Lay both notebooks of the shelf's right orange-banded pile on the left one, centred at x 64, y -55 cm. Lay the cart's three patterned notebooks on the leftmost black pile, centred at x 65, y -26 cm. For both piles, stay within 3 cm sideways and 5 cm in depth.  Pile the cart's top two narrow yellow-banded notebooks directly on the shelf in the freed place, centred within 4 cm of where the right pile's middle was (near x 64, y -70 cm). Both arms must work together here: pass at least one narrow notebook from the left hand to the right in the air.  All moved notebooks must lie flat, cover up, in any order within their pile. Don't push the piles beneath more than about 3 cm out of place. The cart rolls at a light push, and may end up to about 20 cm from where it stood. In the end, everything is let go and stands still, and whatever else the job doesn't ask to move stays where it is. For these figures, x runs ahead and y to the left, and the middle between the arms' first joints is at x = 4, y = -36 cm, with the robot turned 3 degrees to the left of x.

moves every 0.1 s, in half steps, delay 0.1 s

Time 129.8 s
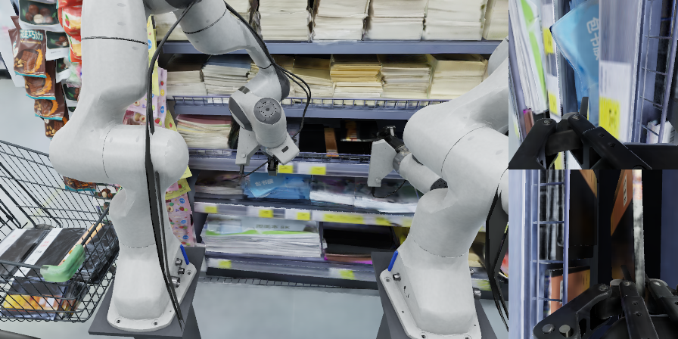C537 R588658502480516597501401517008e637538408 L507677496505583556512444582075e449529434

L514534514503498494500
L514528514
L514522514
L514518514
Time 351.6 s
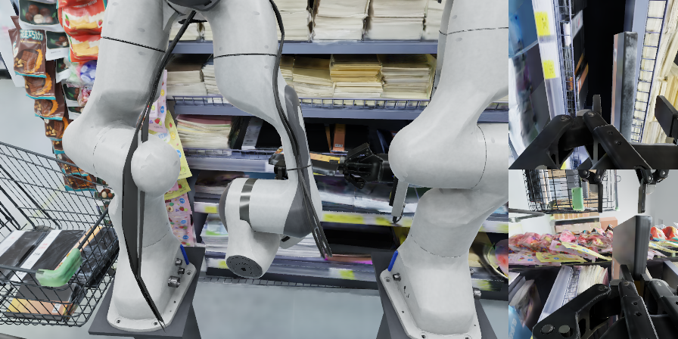C537 R542643442401499514502400508010e596526422 L515641435529509595503400509055e473526411

R594508535500524496490 L430504516496458498500
R584510538501534492490 L421504521496450498500
R576510539501540490490 L416504526496446498500
R568508540502546486490 L414506528494444497506
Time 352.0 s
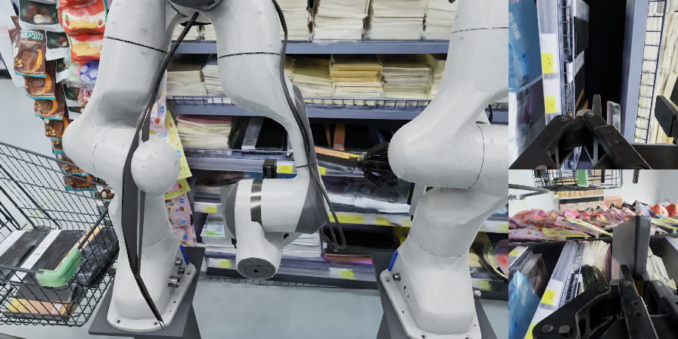C537 R557644447404503526500400508010e602525419 L503641437507510599501400510055e474527413

R564508542502550482490 L412506530494444497506
R561504544504554480490 L412506530494444497507
R563502544506554481490 L412508528495444495500
R566502542506556483490e497472453 L412508528495444495500
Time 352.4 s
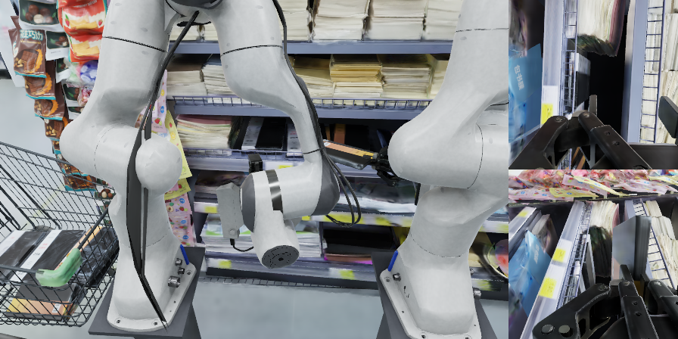C537 R567646453412509547495401510010e604523415 L489641442479512597498401511063e472527417

R569504542506556485490 L412510526495442495500
R572510541505558489490 L412512528495442495500
R572514541505556491490 L412514528495442495500
R572516541505556493490 L410514526495442493506
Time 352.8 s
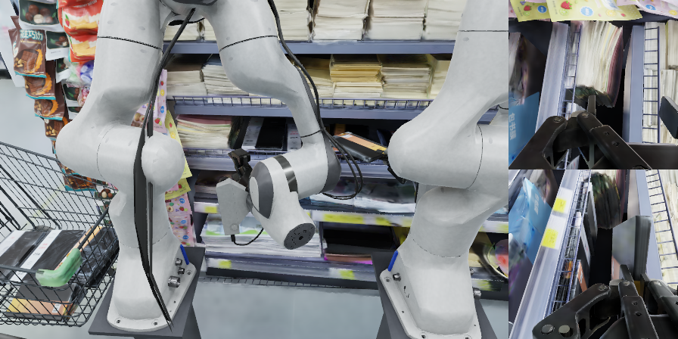C537 R576646458426512566494401511010e605520410 L477641445456512589495401511064e468527421

R576516541505556493490 L411512524495442493506
R580516540505556495490 L407502517495442491505
R580520538505556495490 L406494511497442490500
R578522537505554495490 L407482505499444490500
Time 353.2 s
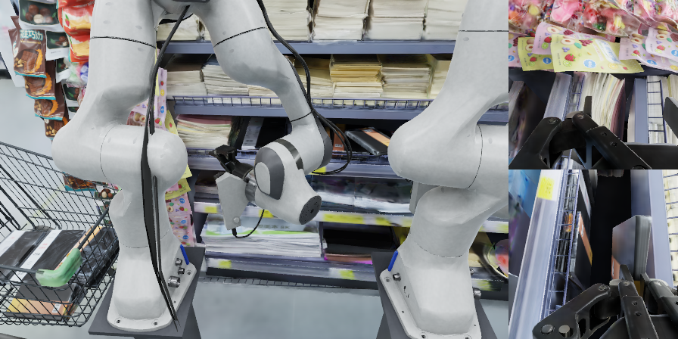C537 R588647465450512586497401512010e605521410 L461642447430515569491401512070e461527426

R572526537505552495490 L407474499501446490500
R551526526503538492490 L436476500501462490500
R545530531499534494490 L436472498501464492500
R544532539497532494490 L428470495499464492500
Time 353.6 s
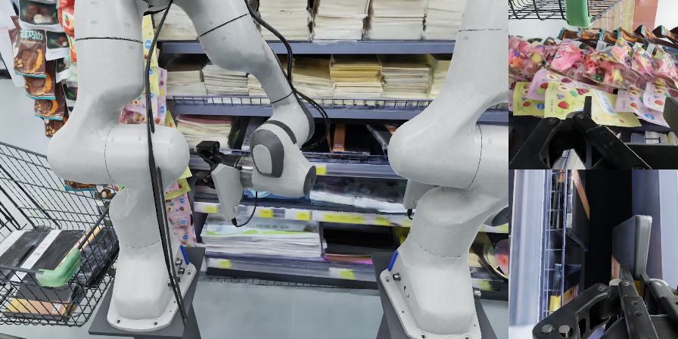C537 R598648470469510595501401511010e606522412 L449641446415517549485402509070e454524424

R536526535497526494490 L440474497499472494500
R531528546494522497490 L428470499499468494500
R531534558490520501490 L420468499500466496500
R526534553490516501490 L434472500500472496500e494462399
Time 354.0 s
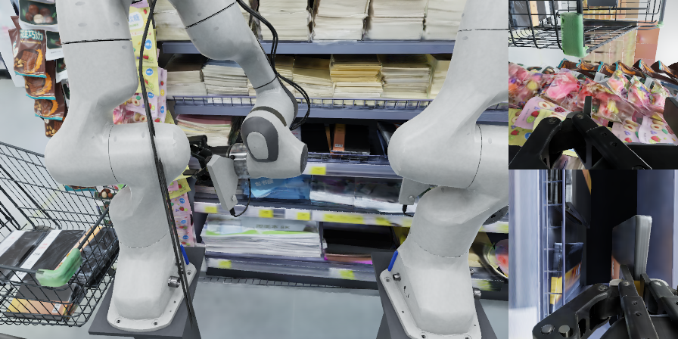C537 R604650475484511598502401512010e604523414 L438638444407521529480402506070e449518416

R513528542492508499490 L426470499500470496500
R503524527494504497490 L420470497501466494500
R500522514494502497490 L434474498500472496500
R499524510495502495490 L426470499500468496500
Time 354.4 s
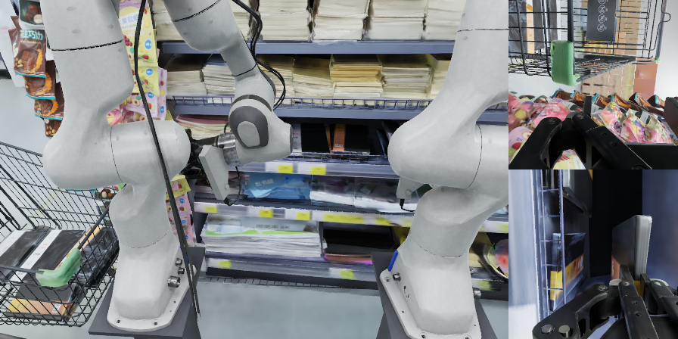C537 R606651480488513598504401513010e603523415 L428634442403522511478402502070e447514406

R499522510495500495490 L418470498501464494500
R499522510495500495490 L432478500501470494500
R497520510496500496490 L422480499501470492500
R495516507 L416482494501470490500
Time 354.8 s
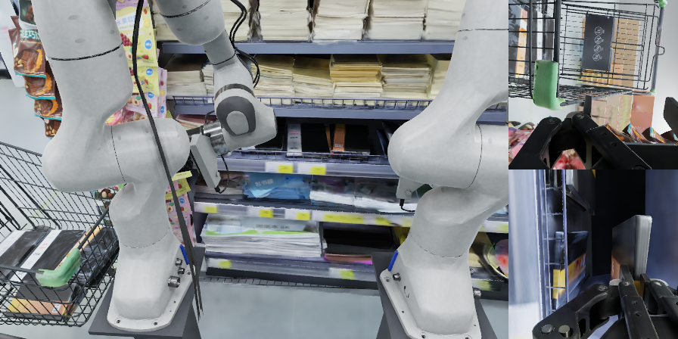C537 R607652480489514598504401514010e603523415 L420631441403523495477403498070e447512399

R496512504 L422486493501476490500
R500506500 L414488492504478486500
R502500498 L410492491506482485500
R502496498 L405494489506484483500
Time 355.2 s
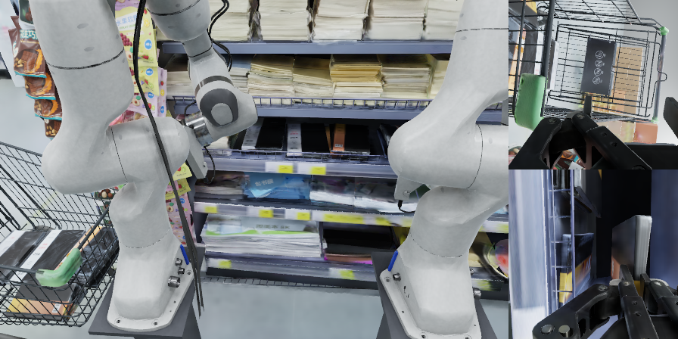C537 R606654482488515598503401516010e602524418 L408630439406527479474404494070e448511392

R502494498 L399494486508486481500
R502494498e509494489 L395496488510490481500
R502494498e512494487 L393496489510494481500
R502494498 L414494496508498485500
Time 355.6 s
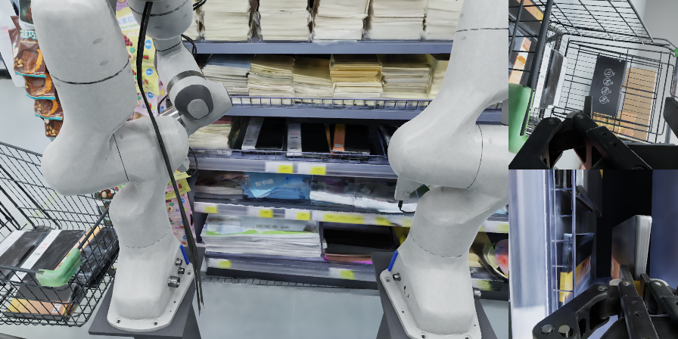C537 R606654482488515598502401516010e603525418 L395631436412536469466407488070e450511384

R504494498 L414496494508498485500
R502496498 L412498494510498483500
R500496498 L402502492510498481500
R496496500 L418500492508500485500
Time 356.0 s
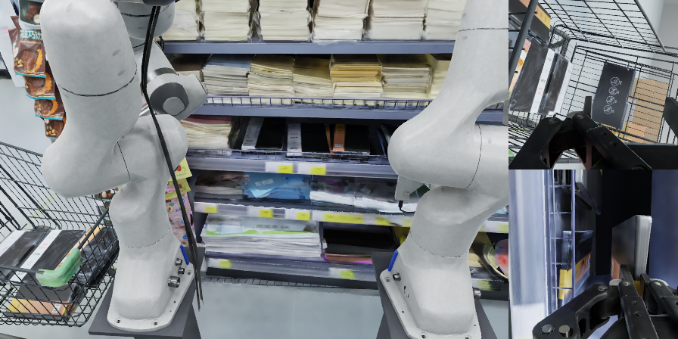C537 R607654481489515598502401515010e604525417 L383631434417544466460410482070e451511378

R496496500 L416500492508498485500
R496496500 L416502492508498483500
R496496498 L406504491508498481500
R498498498 L422502493508498483500
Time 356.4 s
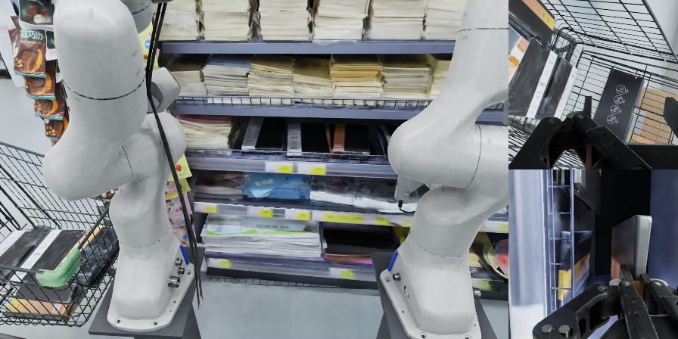C537 R606654482489515598502401515010e604525417 L371632431422551464455414476070e451511377

L420500495508498483500
L415500500508498483500
L407500503508498483500
L421500505508498485500
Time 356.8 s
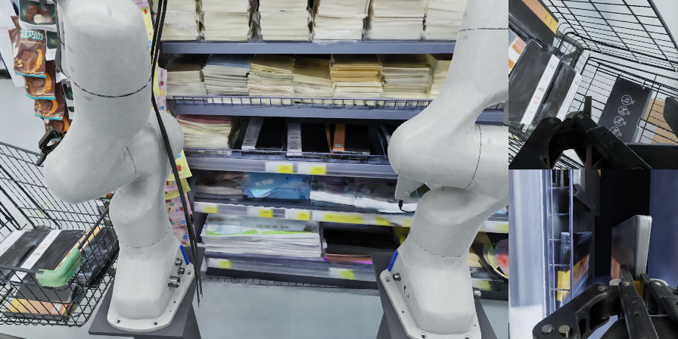C537 R606654482489515598502401515010e604524417 L359633427428558462450419471070e448511379

L427506505506498485500
L436508511506500485500
L440508511506502487500
L446506512505504489500
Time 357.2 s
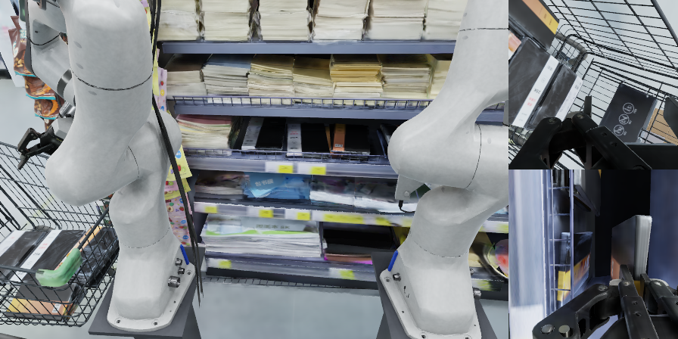C537 R606654482489515598502401515010e604524417 L351633425433563460447422466070e445510381

L452504512503504490500
Re507496491 L458502513503506492500
Re507496491 L462502516503506492500
L464502516505506493500
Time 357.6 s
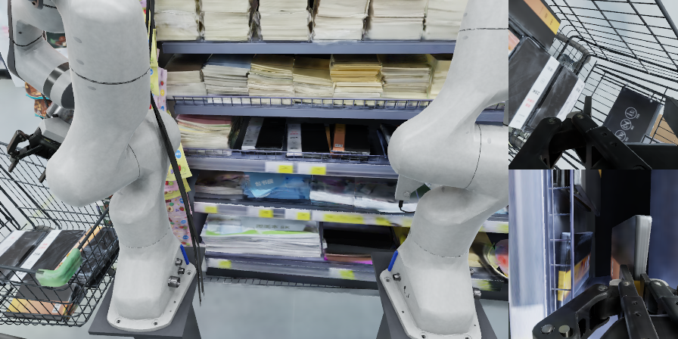C537 R606654481489515598502401515010e605524417 L345634424438566459445425463070e441510383

L464500514505506493500
R496498502 L464500512505506495500
R494500501 L470498513503506494500
L476498515502508496500
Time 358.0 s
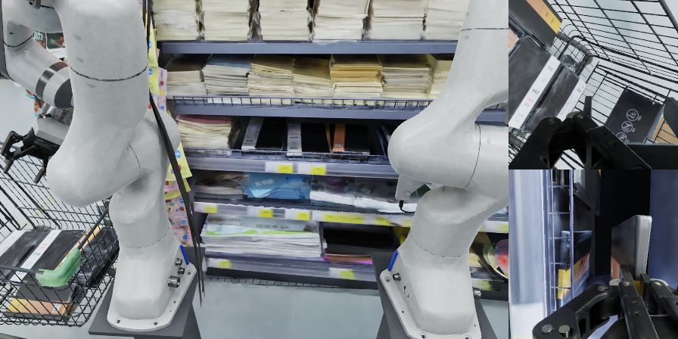C537 R607654481489515598502401515010e605524416 L343634424439568459444427462070e439510384

L480498518502508496500
L484498516502510498500
L484498516502510498500
L484496514502510498500
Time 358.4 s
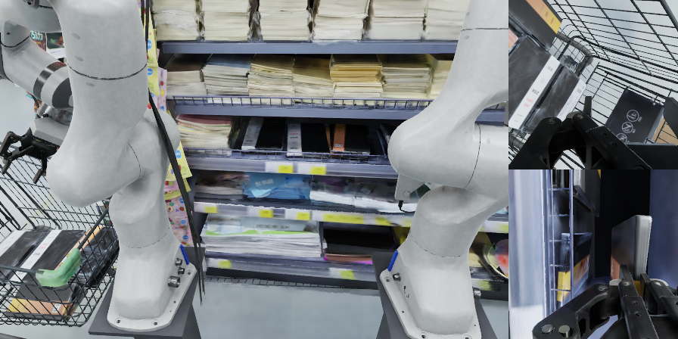C537 R606654481488515598502401515010e605524416 L341635424440569459443427462070e438510385

L486496512502506498500
L489498507
L493498505
L498500502
